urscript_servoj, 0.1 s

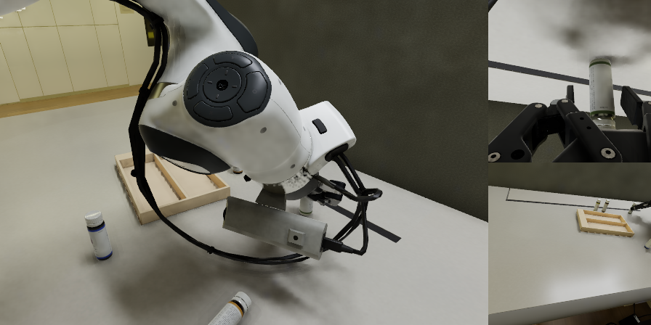R joints -55 70 44 -90 24 177 -90, 758 -238 45, 68 24 -69, -33 94 0, 52. Camera 385 -513 334, 57 69 -44, 77 -64 -1
servoj([-0.9566, 1.2220, 0.7612, -1.5689, 0.4231, 3.0832, -1.5628])
rq_move(105)

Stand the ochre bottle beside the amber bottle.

servoj([-0.9461, 1.0185, 0.6755, -1.7147, 0.4431, 3.0325, -1.4550])
